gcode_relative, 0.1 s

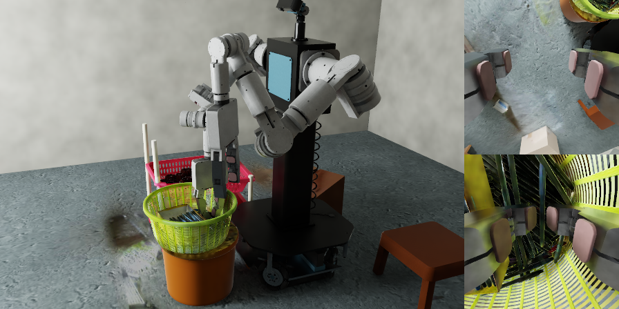R 388 -10 333, 0 0 -100, -99 -12 0, 26. L 459 415 673, -5 1 -100, -69 -73 3, 102. Camera 901 1675 1273, -32 -88 -34, -94 34 0

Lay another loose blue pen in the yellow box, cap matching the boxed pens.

T1 G91 G1 X0.1 Y-0.1 Z-2.0 A0.0 B0.0 C0.0 S14.0
